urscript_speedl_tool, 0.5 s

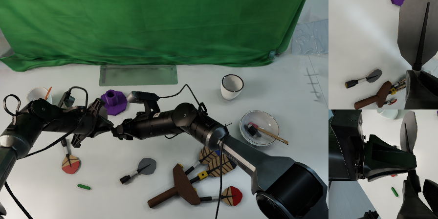R -109 668 327, -80 59 13, 59 71 39, 21. L -150 674 349, 55 78 31, 52 -60 60, 9. Camera 824, 1 86 51, 100 -2 0

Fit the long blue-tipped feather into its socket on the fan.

speedl(in_tool([-0.043, -0.002, -0.076, 0.00, 0.00, 0.00]), a=5) # right
rq_move(198) # right
speedl(in_tool([-0.004, 0.001, 0.000, 0.00, 0.00, 0.07]), a=5) # left
rq_move(255) # left
